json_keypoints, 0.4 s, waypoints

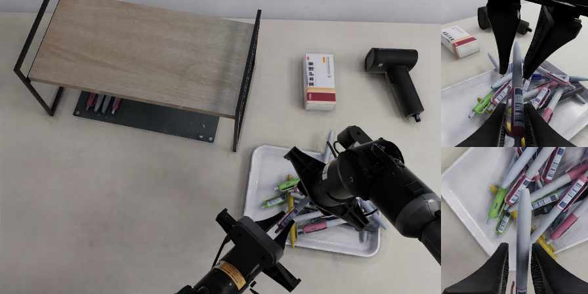R 299 -144 127, 14 16 -98, -65 -73 -21, 19. L 248 -96 120, 70 -63 -34, -67 -75 0, 14. Camera 81 0 877, 37 2 -93, 5 -100 0
{"right": {"points": [282.5, -163.0, 243.9, 311.6, -129.9, 130.6, 285.9, -158.5, 122.5]}, "left": {"points": [163.7, -20.8, 161.0, 236.5, -108.8, 120.3, 259.3, -83.2, 120.2]}}

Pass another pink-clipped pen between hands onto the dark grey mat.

{"right": {"points": [281.4, -169.9, 271.1, 312.5, -138.9, 157.7, 285.3, -167.3, 149.5]}, "left": {"points": [153.5, 18.1, 150.2, 235.9, -56.8, 104.4, 248.0, -40.8, 104.4]}}
